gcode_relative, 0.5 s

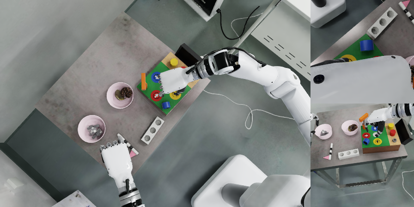R 530 -18 129, -29 34 -89, 58 81 12, 48, tips -40 117 192, -44 181 207, -50 121 152, -70 125 143, -91 131 136. L 509 250 205, 41 -23 -88, 76 -45 47, 25, tips 22 98 202, 22 159 213, 33 118 159, 55 122 155, 77 127 151. Camera 441 145 1001, 12 -11 -99, -69 -73 0

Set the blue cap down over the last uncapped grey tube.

T1 G91 G1 X-5.8 Y18.3 Z-1.1 A2.9 B2.0 C1.4 S53.9
T2 G91 G1 X0.0 Y0.0 Z0.0 A0.0 B0.0 C0.0 S29.5
